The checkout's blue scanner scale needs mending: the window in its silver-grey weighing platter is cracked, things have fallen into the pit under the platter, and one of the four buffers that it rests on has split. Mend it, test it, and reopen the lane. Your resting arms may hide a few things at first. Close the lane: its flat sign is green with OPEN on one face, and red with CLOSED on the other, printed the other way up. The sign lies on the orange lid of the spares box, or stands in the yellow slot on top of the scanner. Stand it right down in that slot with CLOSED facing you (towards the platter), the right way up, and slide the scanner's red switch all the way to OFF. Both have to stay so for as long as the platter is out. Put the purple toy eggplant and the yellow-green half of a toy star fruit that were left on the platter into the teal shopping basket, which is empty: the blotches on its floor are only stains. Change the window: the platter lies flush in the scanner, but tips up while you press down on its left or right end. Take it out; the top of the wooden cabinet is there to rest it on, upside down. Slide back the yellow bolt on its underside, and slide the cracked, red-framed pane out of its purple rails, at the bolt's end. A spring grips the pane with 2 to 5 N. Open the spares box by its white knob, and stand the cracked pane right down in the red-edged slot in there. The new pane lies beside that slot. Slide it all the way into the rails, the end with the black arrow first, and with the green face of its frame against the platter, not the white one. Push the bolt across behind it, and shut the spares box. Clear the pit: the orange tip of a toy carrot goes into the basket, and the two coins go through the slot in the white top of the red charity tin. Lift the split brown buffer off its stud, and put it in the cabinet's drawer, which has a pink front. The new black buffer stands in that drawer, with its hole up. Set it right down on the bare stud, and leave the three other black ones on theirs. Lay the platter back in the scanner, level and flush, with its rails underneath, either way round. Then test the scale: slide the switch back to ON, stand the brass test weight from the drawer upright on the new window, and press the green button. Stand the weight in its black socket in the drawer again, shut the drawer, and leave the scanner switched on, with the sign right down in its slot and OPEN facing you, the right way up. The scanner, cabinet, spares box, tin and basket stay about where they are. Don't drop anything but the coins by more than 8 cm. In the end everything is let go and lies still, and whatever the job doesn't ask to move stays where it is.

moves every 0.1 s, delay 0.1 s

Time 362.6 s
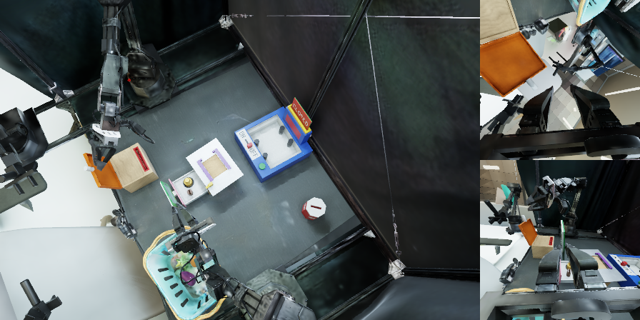C573 R448741290450498587586508550005 L394731314479554419556439444035

R501501501470500550500 L487503501522507504500
R501501501470499550500 L487504501523506501500
R501501501471499550500 L487504501523505500500
R501503502471500549500 L487504501523504498500
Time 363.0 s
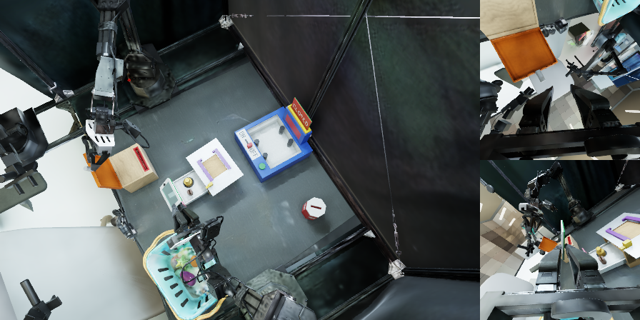C573 R449740290450498586562569537005 L390731315472570435553454428035

R501503501471500549500 L485506502523505496500
R500505501475499540500 L484506503523504494500
R500505500481499531500 L484506503523503493500
R505503500489499515500 L485507503522501492500
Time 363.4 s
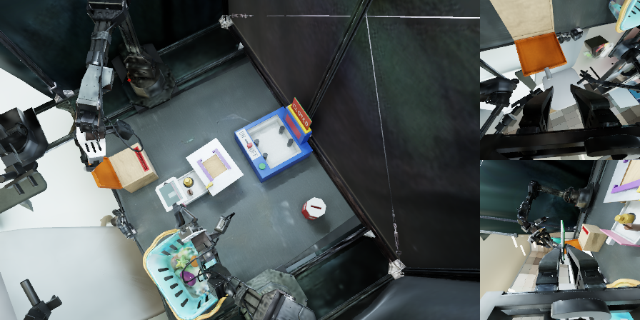C573 R450739291450497586502600504005 L386732316475588460546474415035

R511500501495500504500 L487507503521500491500
R524499503499499499500 L490509503520498490500
R535499505 L491509503519497490500
R532502505500499497500 L493507502514497492500
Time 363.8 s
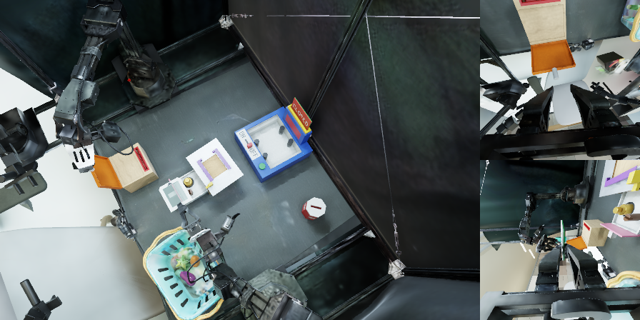C573 R455738291449499586497600500005 L383734317485596478545487412035

R532506505500498497500 L494508502513497492500
R532512503499497497500 L495508502513496491500
R530511504500499497500 L495507502511497492500
R531514504500499496500 L495506502509497494500
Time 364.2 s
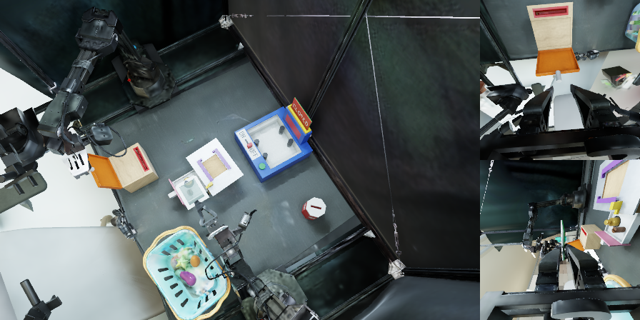C573 R469740294448500585497600499005 L382737317497600494547496412035

R531516503500497497500 L496505502507497496500
R525513504500499497500 L497504502505498497500
R526515504500499497500 L497502502503499499500
R527520502499497497500 L497502501
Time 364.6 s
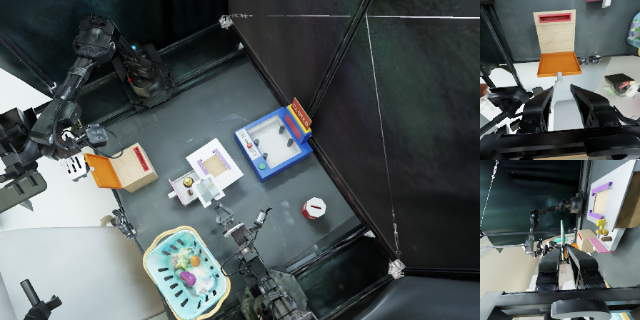C573 R478743294445500584497600499005 L382738317501600499548499412035

R524517504499499497500 L497502501
R525520504499499497500 L497502502
R523522501499497497500 L497501501
R526521503 L498501501
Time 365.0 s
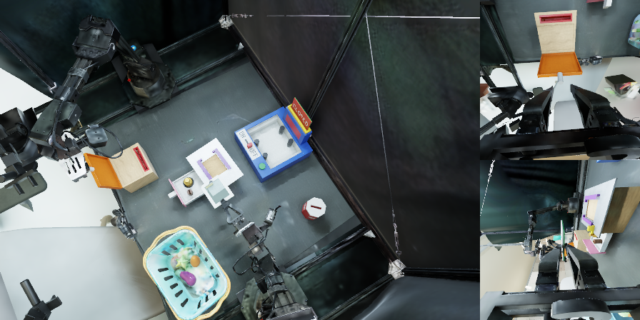C573 R487749296444501583499600498005 L381738318501600500549500413035

R523520502
R516520501498498499500
R515520501
R514517502
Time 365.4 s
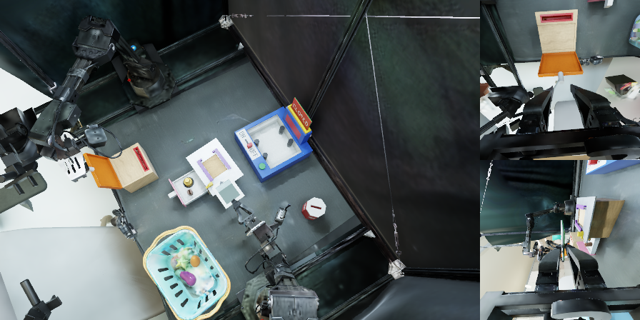C573 R494755296443502582499600496005 L381738318501600500549500413035

R510513502
R509510503
R507509504
R507509504500500498500
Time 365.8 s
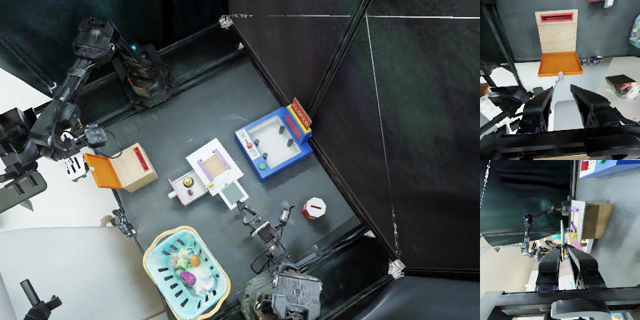C573 R497758296442503582499600496005 L381738318501600500549500413035

R506509503
R507509503
R505508503
R504505503
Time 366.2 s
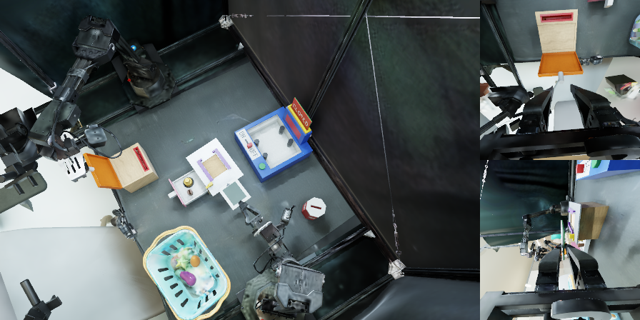C573 R498760296441503581499600495005 L381738318501600500549500413035

R503503503
R503503503
R502503503
R502503503
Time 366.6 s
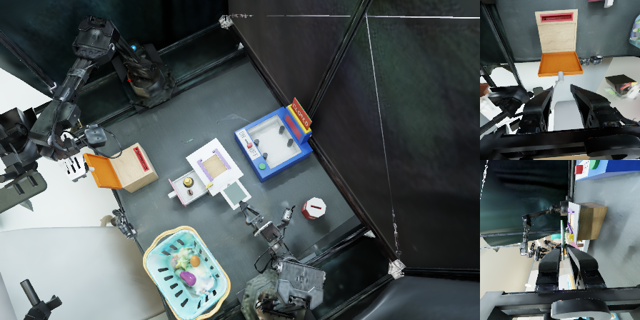C573 R498761296441504581500600495005 L381738318501600500549500413035

R502501502
hold
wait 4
L501506501
L501512500
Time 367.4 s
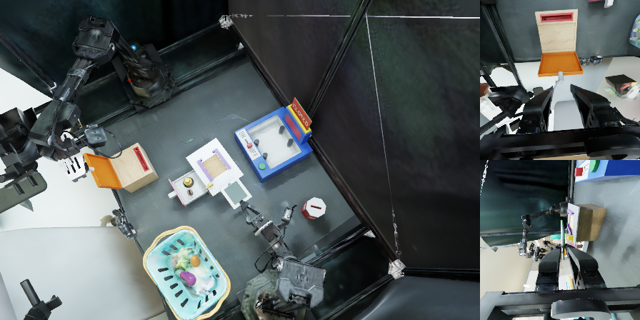C573 R499761297442504581501600496005 L381738318501600500549500413035

L501514501
L500512501
L501509501
L502507501
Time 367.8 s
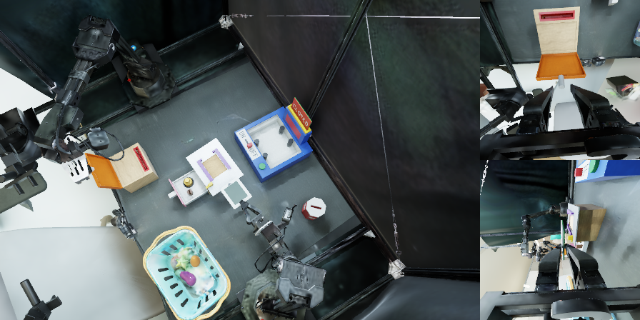C573 R499761297442504581501600496005 L381744318501600501549501413035

L502505501
L501505501
L502504501
L501502501
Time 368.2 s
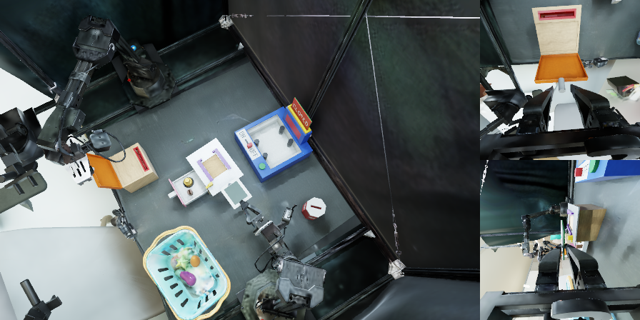C573 R499761297442504581501600496005 L381747318501600501549501413035

hold
L502497501
L501497501
L501496500
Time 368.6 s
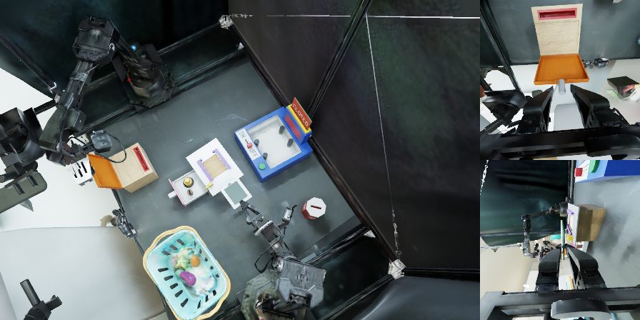C573 R499761297442504581501600496005 L381748318501600501549501413035

L501497500499500500495
L501497500500500500495
L501498500500500500494
L500499500500500500494
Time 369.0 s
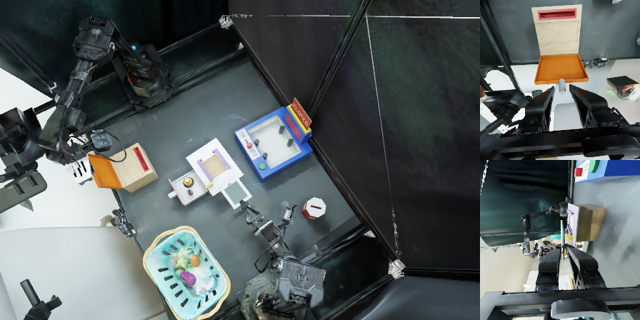C573 R499761297442504581501600496005 L381747318501600501549501413030

L500499499500500500494
L500500499500500500494
L500500499500500500494
L500499499499500500494
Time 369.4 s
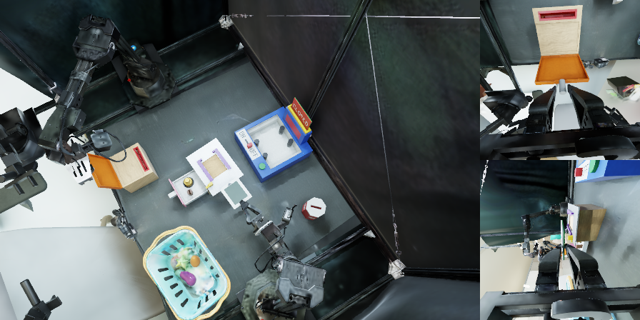C573 R499761297442504581501600496005 L381747318501600501549501413021

L500499499499500500494
L500500500500500500494
L500500500500500500494
L500500500500500500494
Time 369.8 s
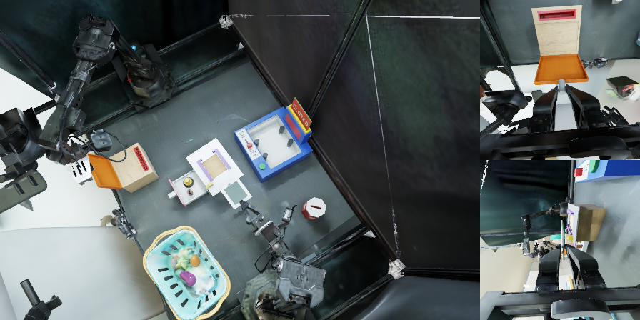C573 R499761297442504581501600496005 L381747318501600501549500413014

L500500500500500500495
L499499500500500500495
L499499500500500500507
hold
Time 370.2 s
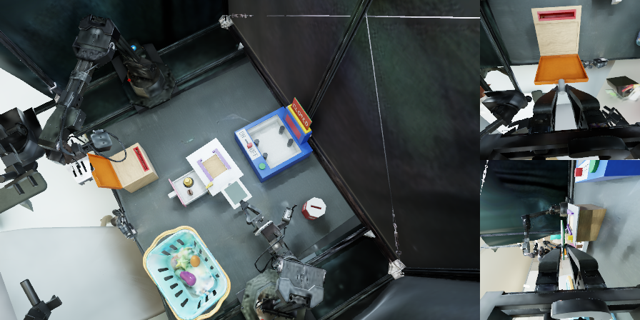C573 R499761297442504581501600496005 L381747318501600501549500413014

hold
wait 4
L504498502
L508496505
L517495510
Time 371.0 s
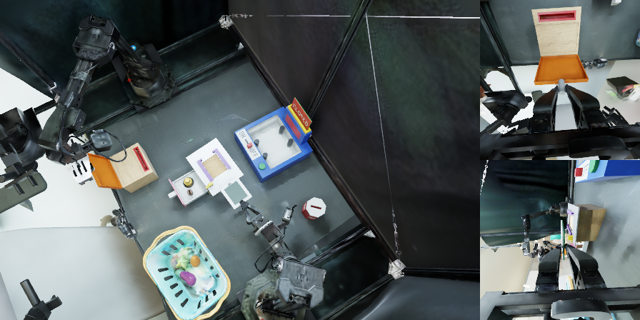C573 R499761297442504581501600496005 L382747318501600501549500413014

L524495515
L529496517
L530500518
L530504518
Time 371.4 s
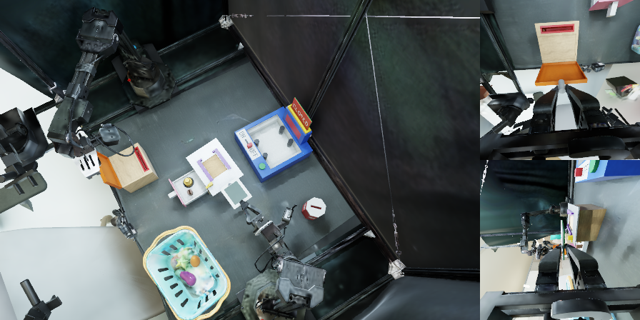C573 R499761297442504581501600496005 L389745323501600500548500413014

L531507519
L530511519
L530513518
L529517517
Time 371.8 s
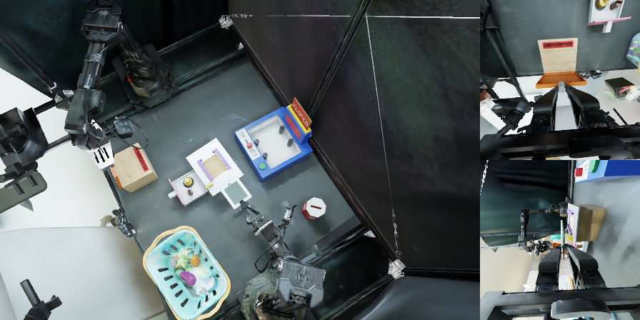C573 R499761297442504581501600496005 L398746328500600499548499413014

L529520517
L528523517
L526526517
L524529515
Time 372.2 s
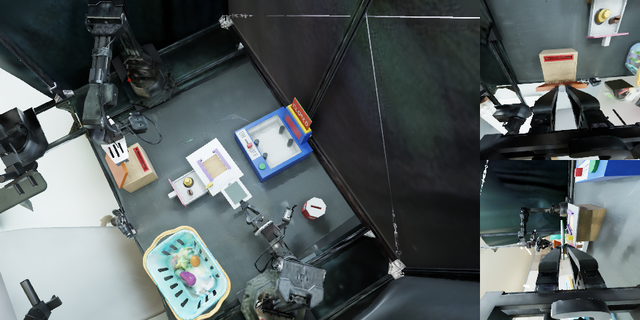C573 R499761297442504581501600496005 L406750333501600498549498413014

L522532515
L520534514
L518535513
L515537511
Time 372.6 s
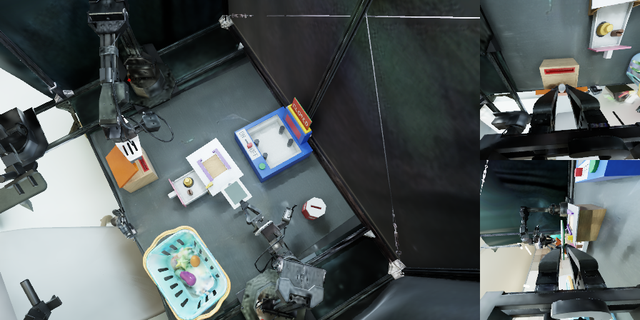C573 R499761297442504581501600496005 L413758336501600499549498413014

L513536509
L508529507
L505527506
L504526505
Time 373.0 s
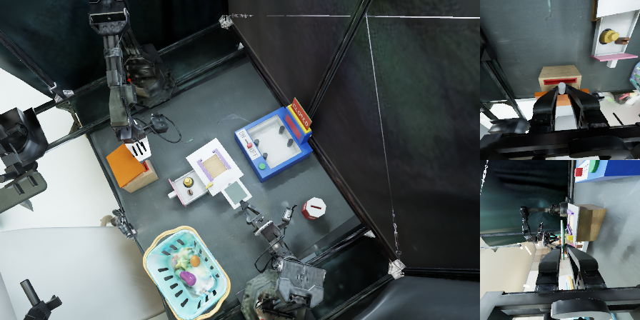C573 R499761297442504581501600496005 L416765338502600498549497413014

L504525505
L503523505503500501500
L502520505
L501520505
